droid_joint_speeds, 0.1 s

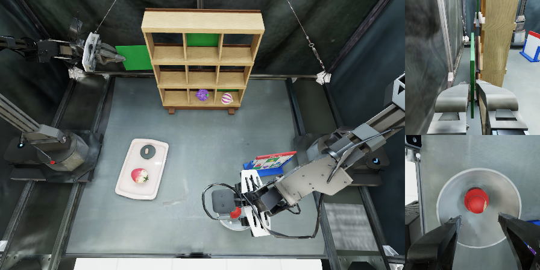R joints 32 2 20 -8 55 31, -184 -123 134, -2 24 -97, 99 10 0, 45. L joints 97 4 39 -80 85 132, 315 281 212, 4 -98 -18, -100 -4 -1, 5. Camera -259 -7 723, 46 -1 -89, 1 -100 2

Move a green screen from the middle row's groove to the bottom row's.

[0.00, 0.00, 0.00, 0.00, 0.00, 0.00, 0.24, 0.04, 0.18, 0.07, 0.04, -0.02, 0.25, 1.00]
